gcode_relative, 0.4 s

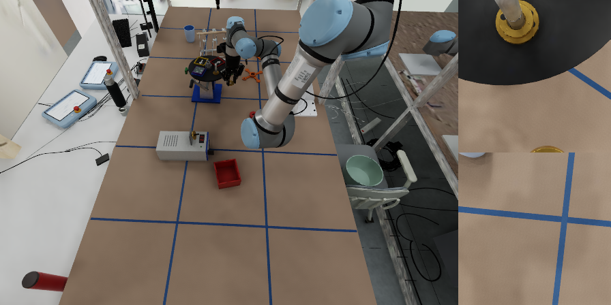R 506 -773 196, -4 2 -100, 10 -100 -3, 87. L 385 101 215, 4 2 -100, -84 -54 -5, 40. Camera 377 1107 1048, 1 -55 -83, -100 -3 1

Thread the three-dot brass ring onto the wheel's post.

T1 G91 G1 X0.0 Y0.0 Z0.0 A0.0 B0.0 C0.0 S87.0
T2 G91 G1 X3.6 Y-3.8 Z9.7 A0.0 B-0.3 C0.6 S0.4
